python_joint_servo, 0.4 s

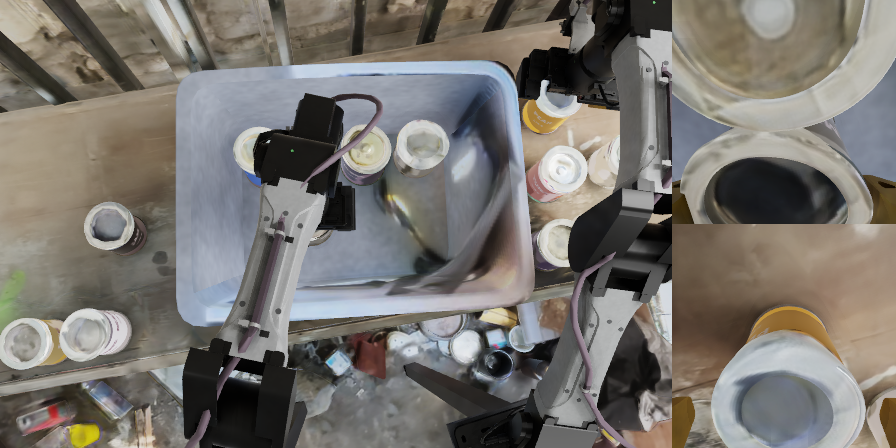R joints -25 144 138 -81 0 0, 453 -415 85, 6 -2 -100, -42 -91 -1, 93. L joints -29 131 114 -74 0 -12, 388 0 77, -1 1 -100, -29 -96 -1, 72. Camera 219 11 885, 18 -5 -98, -29 -96 0
right.servo_j([-0.430, 2.510, 2.409, -1.413, -0.004, 0.005])
right.gripper.move(0.093)
left.servo_j([-0.501, 2.284, 1.988, -1.291, 0.002, -0.205])
left.gripper.move(0.072)

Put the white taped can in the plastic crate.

right.servo_j([-0.434, 2.521, 2.385, -1.386, -0.009, 0.002])
right.gripper.move(0.089)
left.servo_j([-0.495, 2.335, 2.039, -1.280, 0.005, -0.199])
left.gripper.move(0.066)
